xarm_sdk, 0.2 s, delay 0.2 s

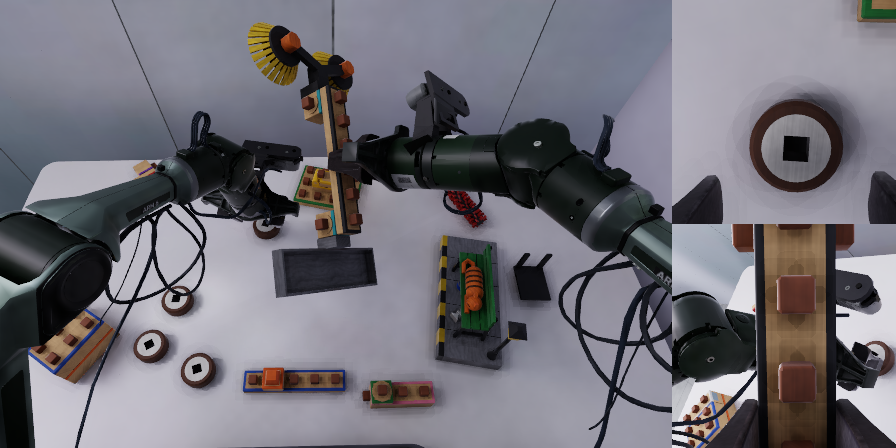R 361 -54 303, 45 74 -50, 38 -66 -65, 31. L 446 99 62, 25 -5 -97, -19 -98 0, 65. Camera 2 -33 704, 55 -1 -83, -2 -100 0
right.set_servo_cartesian([361.1, -54.1, 302.6, -127.4, -35.3, -7.3])
right.set_gripper_position(265)
left.set_servo_cartesian([445.8, 98.8, 61.7, 179.9, -14.9, -10.7])
left.set_gripper_position(557)

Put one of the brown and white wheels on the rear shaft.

right.set_servo_cartesian([361.3, -54.0, 302.5, -127.4, -35.3, -7.3])
right.set_gripper_position(4)
left.set_servo_cartesian([453.4, 96.6, 39.7, 179.8, -14.8, -10.7])
left.set_gripper_position(559)
